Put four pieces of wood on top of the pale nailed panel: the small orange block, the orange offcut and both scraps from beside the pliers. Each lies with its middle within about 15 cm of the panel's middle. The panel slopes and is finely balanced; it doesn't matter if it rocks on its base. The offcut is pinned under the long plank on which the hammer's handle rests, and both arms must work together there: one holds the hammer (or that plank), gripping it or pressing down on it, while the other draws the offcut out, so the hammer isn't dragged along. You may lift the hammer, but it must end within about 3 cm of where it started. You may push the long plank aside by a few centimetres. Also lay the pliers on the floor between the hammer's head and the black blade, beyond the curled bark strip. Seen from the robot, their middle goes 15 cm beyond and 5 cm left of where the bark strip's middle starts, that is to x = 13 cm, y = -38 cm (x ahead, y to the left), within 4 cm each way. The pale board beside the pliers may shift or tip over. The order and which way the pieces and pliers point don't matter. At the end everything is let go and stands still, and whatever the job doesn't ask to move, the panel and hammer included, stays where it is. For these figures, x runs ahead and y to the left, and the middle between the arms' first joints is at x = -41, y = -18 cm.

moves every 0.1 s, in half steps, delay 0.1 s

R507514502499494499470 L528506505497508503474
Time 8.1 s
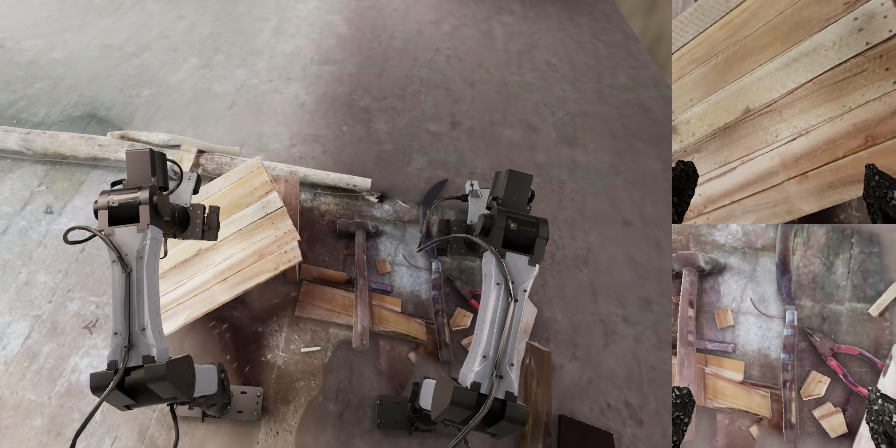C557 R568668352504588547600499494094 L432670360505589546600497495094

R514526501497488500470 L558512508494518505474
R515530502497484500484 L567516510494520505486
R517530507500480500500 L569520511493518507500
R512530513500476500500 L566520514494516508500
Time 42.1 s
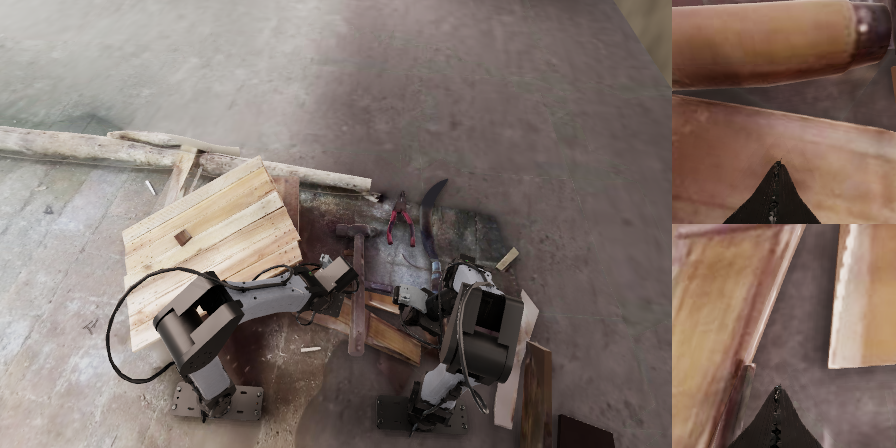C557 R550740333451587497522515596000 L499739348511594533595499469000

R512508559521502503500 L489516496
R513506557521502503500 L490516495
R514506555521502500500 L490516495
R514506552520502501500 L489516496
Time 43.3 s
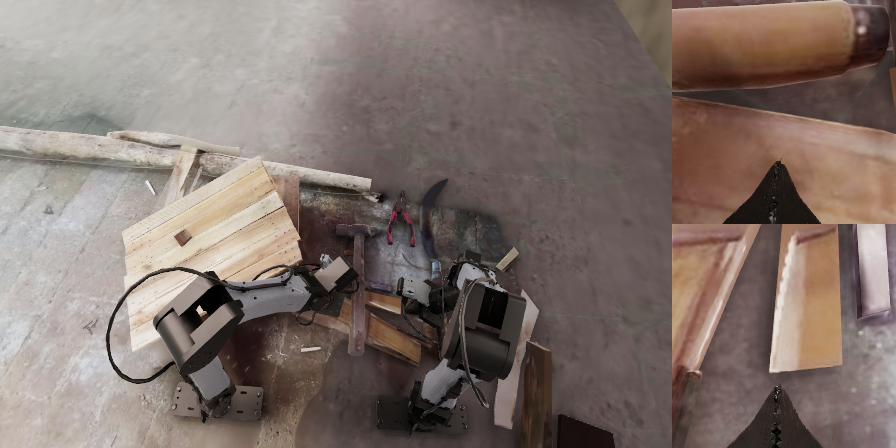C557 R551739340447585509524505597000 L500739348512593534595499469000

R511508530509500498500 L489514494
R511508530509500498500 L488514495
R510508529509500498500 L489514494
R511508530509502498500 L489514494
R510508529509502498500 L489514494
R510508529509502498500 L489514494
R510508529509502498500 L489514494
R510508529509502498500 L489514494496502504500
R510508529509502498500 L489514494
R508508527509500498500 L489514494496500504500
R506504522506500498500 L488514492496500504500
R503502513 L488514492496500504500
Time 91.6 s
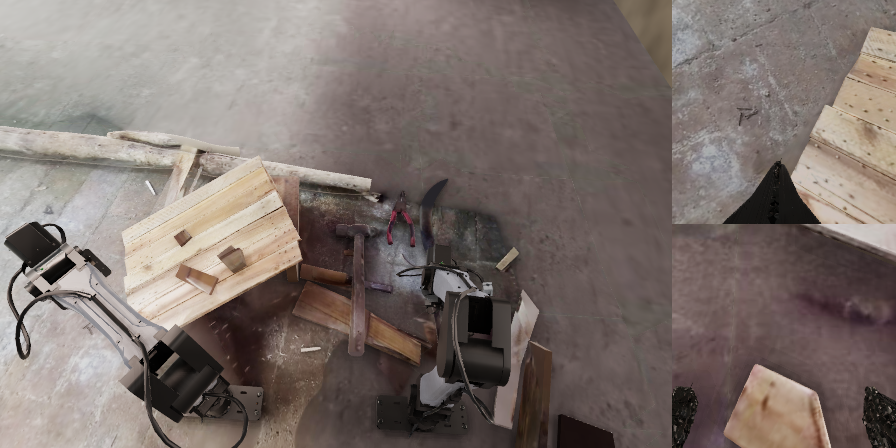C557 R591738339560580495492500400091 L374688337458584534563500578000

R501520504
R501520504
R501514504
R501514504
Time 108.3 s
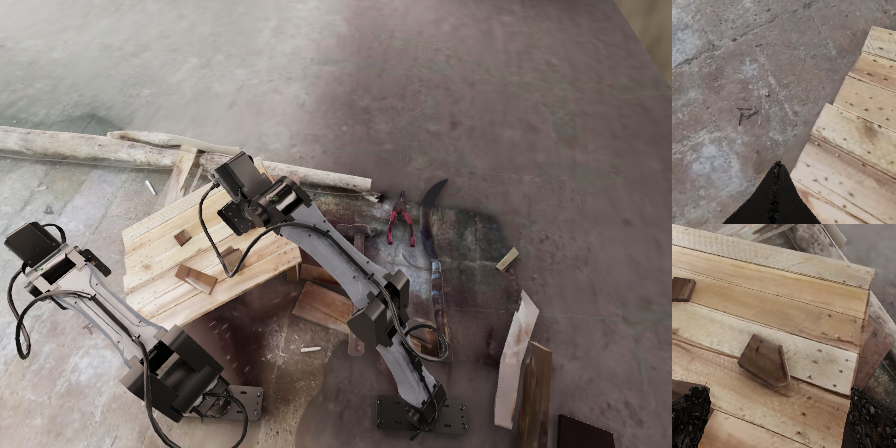C557 R453674378464574557570481569077 L374688337458584534563500578000

done
